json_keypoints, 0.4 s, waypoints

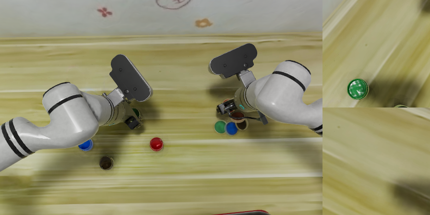R 340 -162 44, 17 5 -98, 34 -94 1, 35. L 344 83 71, 19 -24 -95, -87 -50 -4, 46. Camera 157 32 863, 23 -3 -97, -11 -99 0
{"right": {"points": [319.9, -168.2, 162.5, 330.5, -136.0, 44.1, 348.9, -187.5, 44.4]}, "left": {"points": [321.7, 111.0, 185.3, 315.5, 66.2, 69.4, 372.4, 98.9, 72.3]}}

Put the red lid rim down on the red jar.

{"right": {"points": [320.1, -168.0, 176.5, 332.4, -139.7, 58.2, 348.1, -183.6, 58.5]}, "left": {"points": [321.9, 110.9, 185.3, 315.5, 66.0, 69.4, 372.9, 99.0, 72.4]}}
